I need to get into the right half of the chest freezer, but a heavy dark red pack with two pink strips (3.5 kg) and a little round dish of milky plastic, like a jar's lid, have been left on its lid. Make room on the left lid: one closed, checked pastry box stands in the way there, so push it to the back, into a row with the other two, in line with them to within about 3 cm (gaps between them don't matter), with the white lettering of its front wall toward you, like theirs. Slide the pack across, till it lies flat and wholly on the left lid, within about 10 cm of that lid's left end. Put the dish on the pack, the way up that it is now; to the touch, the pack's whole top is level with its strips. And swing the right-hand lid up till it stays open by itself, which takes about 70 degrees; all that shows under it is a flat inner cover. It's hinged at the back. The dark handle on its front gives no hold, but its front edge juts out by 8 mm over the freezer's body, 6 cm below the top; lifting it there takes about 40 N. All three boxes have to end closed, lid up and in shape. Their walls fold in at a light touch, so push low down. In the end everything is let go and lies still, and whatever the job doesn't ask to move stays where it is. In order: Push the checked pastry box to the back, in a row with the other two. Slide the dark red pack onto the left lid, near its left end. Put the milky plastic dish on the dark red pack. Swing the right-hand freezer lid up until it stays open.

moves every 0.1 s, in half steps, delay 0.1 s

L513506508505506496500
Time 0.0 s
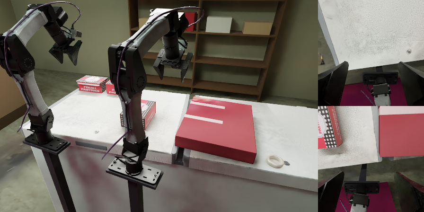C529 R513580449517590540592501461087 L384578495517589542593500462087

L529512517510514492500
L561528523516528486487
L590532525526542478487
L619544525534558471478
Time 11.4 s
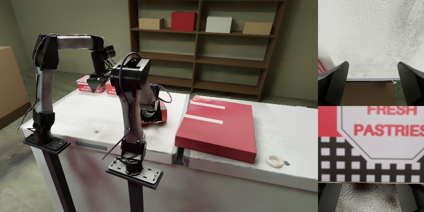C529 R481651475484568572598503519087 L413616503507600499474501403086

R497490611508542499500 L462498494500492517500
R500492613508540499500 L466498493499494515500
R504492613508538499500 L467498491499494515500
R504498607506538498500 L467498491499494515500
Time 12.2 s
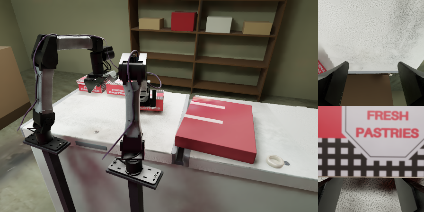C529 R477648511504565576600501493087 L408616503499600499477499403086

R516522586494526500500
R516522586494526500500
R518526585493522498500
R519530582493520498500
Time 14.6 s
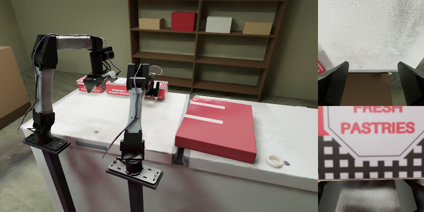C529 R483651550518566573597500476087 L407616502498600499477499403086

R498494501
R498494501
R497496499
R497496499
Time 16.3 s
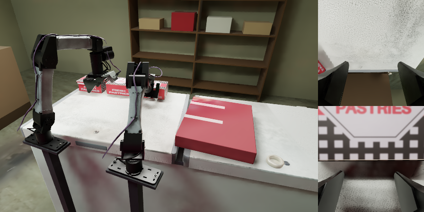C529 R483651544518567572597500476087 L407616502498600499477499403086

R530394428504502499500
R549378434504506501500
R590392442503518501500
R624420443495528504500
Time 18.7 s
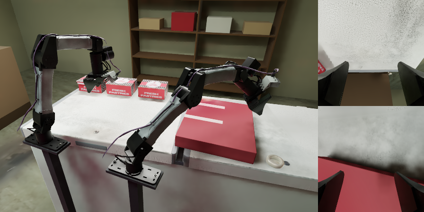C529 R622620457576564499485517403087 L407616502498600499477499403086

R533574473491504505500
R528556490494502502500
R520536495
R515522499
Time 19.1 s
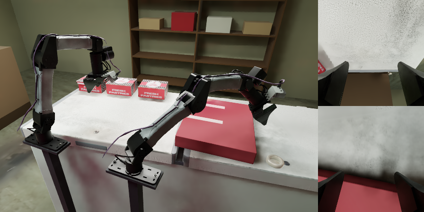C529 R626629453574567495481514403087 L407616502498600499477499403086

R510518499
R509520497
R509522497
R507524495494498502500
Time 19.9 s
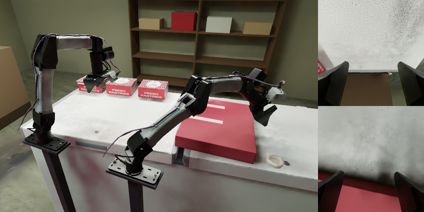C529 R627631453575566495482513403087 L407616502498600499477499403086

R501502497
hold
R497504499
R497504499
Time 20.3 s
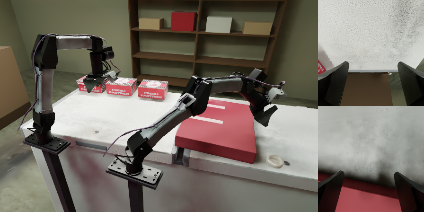C529 R628631453575566495482513402087 L407616502498600499477499403086

R497504499
R497504499
R497504499
R497502499
R497502499
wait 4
R498510501501500504500
R499520503
R495540504503500509500
R493560505505500515500
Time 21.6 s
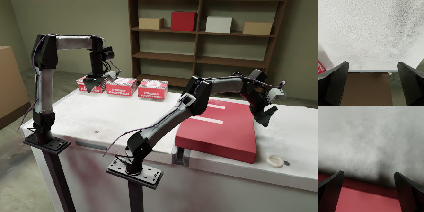C529 R628632452575566495482513402087 L407616502498600499477499403086

R486576507507500521500
R479578512511498524500
R466558518512498523500
R459538523512496523500
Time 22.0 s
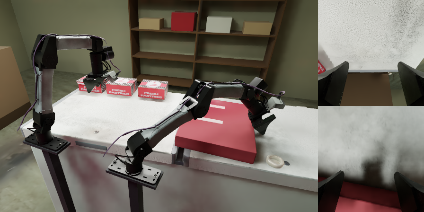C529 R627643451570572494481511402087 L407616502498600499477499403086

R441540525509494531500
R423552528505490538500
R404562530503486545500
R385576535500480553500
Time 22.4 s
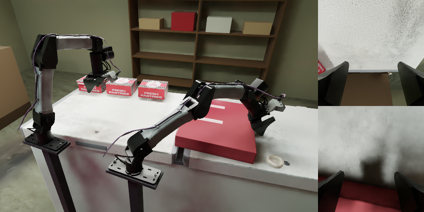C529 R626644452568573495478514403087 L407616502498600499477499403086

R363590538497476563500
R341604542495474570500
R321616547494470579500
R302630552493468587500
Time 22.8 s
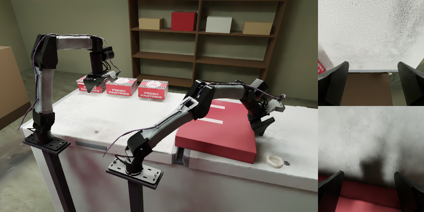C529 R626645452567574496479514403087 L407616502498600499477499403086

R284634556494466596500
R267638560494464602500
R254632566495464606500
R245626570494462608500
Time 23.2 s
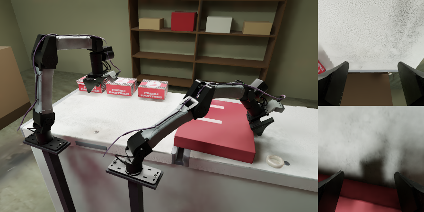C529 R624645453565576499479516403087 L407616502498600499477499403086

R237618572494462608500
R231608574496462608500
R233600572495462606500
R232590570497464605500
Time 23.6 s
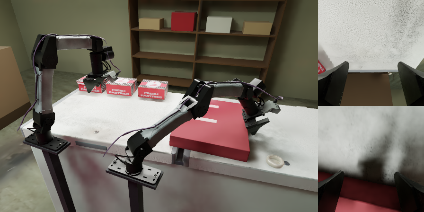C529 R617647456557582503481517403087 L407616502498600499477499403086

R233580566497466605500
R234572563496468603500
R236564558496468601500
R241554554494470598500
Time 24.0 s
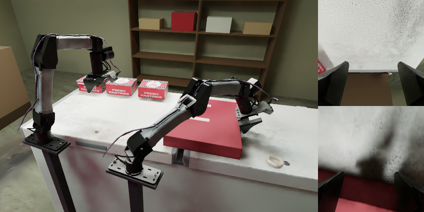C529 R608648462546588509483519403087 L407616502498600499477499403086

R247546552493472594500
R252540548491472588500
R261536545492474584500
R272530539490474578500
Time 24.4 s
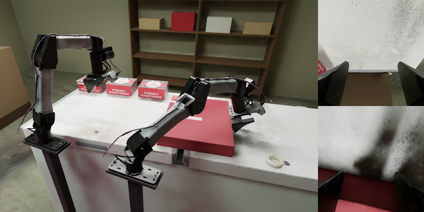C529 R598650466535593512485519403087 L407616502498600499477499403086

R285526534490476574500
R299524527491476569500
R316520519489478565500
R327518515490480561500
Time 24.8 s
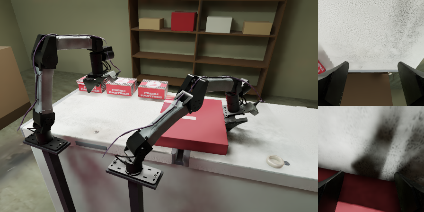C529 R591651469528595513487518403087 L407616502498600499477499403086

R335516512489480559500
R336516512489480559500
R336516512489480559500
R336516512489480559500
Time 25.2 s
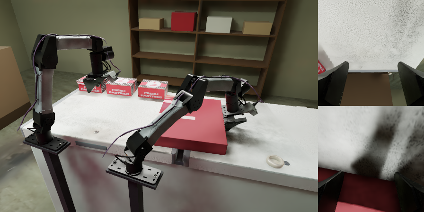C529 R590651470527595514487518403087 L407616502498600499477499403086

R336516512489480559500
R336516512489480559500
R345514511490484555500
R352514513491486552500
R350510513490490550500
R346508515492492550500
R326504519492492554500
R309502524490494556500
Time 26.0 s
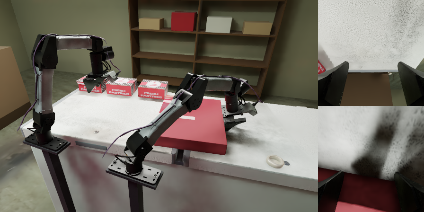C529 R589651470528595513485518403087 L407616502498600499477499403086

R279498530490492561500
R258496535489490565500
R245492540489488565500
R241490541489488565500
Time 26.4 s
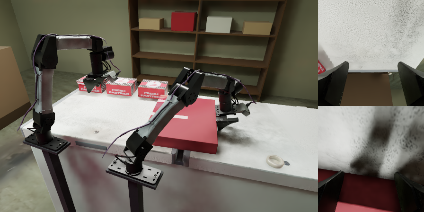C529 R578651471523597511482515403087 L407616502498600499477499403086

R243484536491490563500
R249478530492492560500
R258476525493496558500
R266472522492498556500
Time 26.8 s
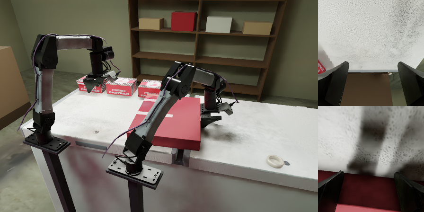C529 R558652476513599508483510402087 L407616502498600499477499403086

R271468520493500551500
R276466520496500548500
R276464516495504546500
R278462515495506544500
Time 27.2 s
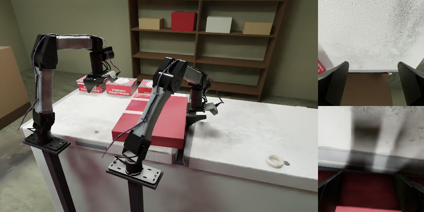C529 R539653479506600505482506402087 L407616502498600499477499403086

R283460516494508543500
R286458515493510541500
R293456514495512540500
R295456514495512540500
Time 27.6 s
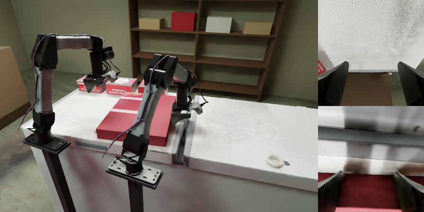C529 R519653482502600502481502402087 L407616502498600499477499403086

R305454512498510537500
R313452511499510534500
R334452506501506532500
R355454505503504531500
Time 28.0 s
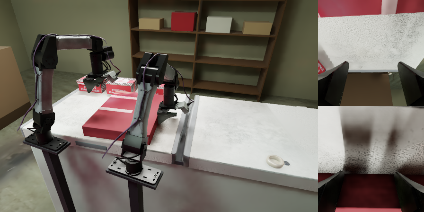C529 R502653485500600500479500402087 L407616502498600499477499403086

R396454495501502525500 L501500502
R431456484499502520500 L501500502
R465448472496502514500 L504500501501498497500
R489438464495500510500 L508500499
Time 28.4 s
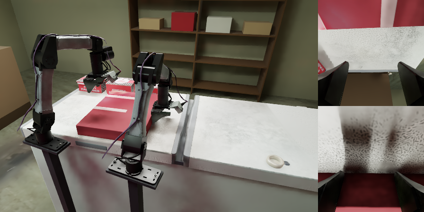C529 R496653485500600500478500402087 L407616502498600499477499403086

R523424458498498505500 L532504495502496495500
R553412453500496500500 L554506491504494492500
R596410459509492495500 L591512482504494486500
R619412470517484490500 L622516478505494483500
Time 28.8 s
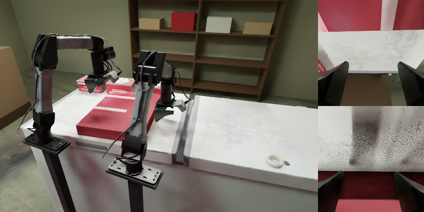C529 R502649482500600501477501403087 L411616501499600501478501402086

R649426470523478481500 L648522475503492480500
R667438468529472473500 L661524476502490476500
R681448459530472464500 L668526476502490476500
R686450451528470458500 L667524474502490476500
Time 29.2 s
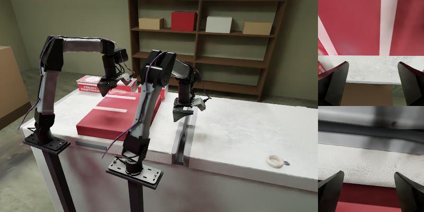C529 R528644476507599510481511402087 L431619496506600504477505403086

R678452434522470454500 L666524473502490476500
R672454422517470452500 L665526469502490476500
R663452408509472448500 L663526469502490476500
R660446401504474446500 L663526469502490476500
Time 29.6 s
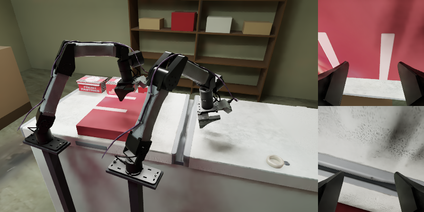C529 R558643462523595519491521403087 L454622491514599506478509403086

R653438388499476443500 L659528471500492477500
R648434379496478442500 L651530472500492477500
R637430366490480442500 L635538475500492477500
R631424360486482441500 L620544474498494477500
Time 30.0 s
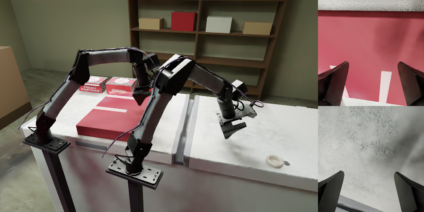C529 R581642440542589518501520402087 L478625487525596509480514403086

R620422360480484443500 L601544479499494479500
R614420360478486444500 L590542485499496479500
R602434381479488452500 L569534490498496482500
R597450402481490458500 L555526493499498485500
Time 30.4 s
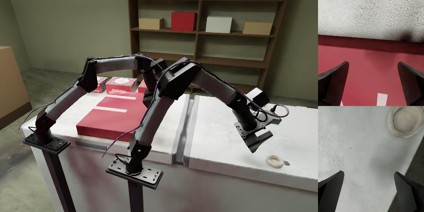C529 R599639414559580511506509401087 L490632483531595510483516403086

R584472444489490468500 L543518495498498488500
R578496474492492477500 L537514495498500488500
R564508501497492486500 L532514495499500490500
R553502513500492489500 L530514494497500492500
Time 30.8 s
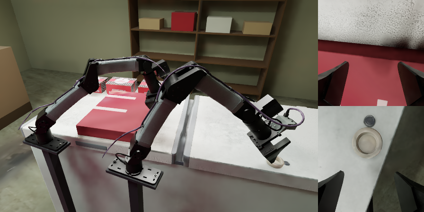C529 R609640401567574505507501400087 L493633484534594511484517403086

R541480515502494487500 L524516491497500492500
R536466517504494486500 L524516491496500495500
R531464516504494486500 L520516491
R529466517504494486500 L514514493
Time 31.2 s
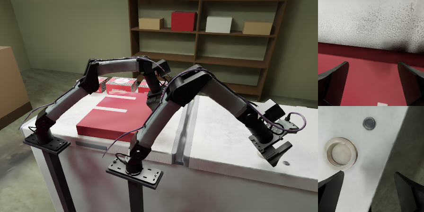C529 R611643401567574505508500400087 L495633483536593510485517403086

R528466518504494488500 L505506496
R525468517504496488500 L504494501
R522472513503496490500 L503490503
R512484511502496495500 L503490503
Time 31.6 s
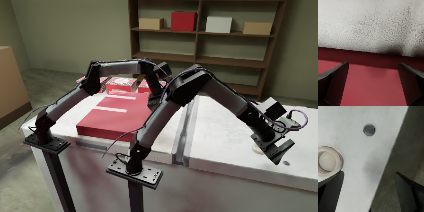C529 R614641401570572506508500400087 L496636482536593509484515402086

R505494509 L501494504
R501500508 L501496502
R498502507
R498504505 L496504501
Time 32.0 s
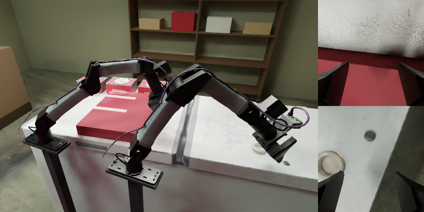C529 R615639402571570507509500400087 L497634482537592509485516403086

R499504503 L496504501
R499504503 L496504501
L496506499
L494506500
